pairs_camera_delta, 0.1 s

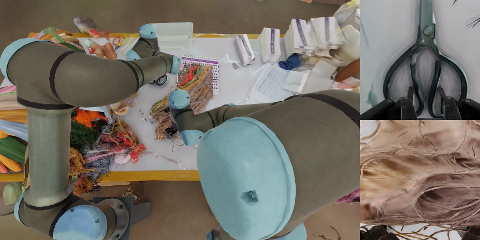R -3 61 857, 0 43 90, 82 -51 24, 87. L -142 -247 991, 0 43 91, 99 12 -6, 36. Camera 813, 0 -42 -91

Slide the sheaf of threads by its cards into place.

R: position x=+2 y=+2 z=-4 rotation rx=+0.1 ry=+0.0 rz=+0.1 grip=+1 | L: rotation rx=+0.0 ry=-0.1 rz=-0.1 grip=+18
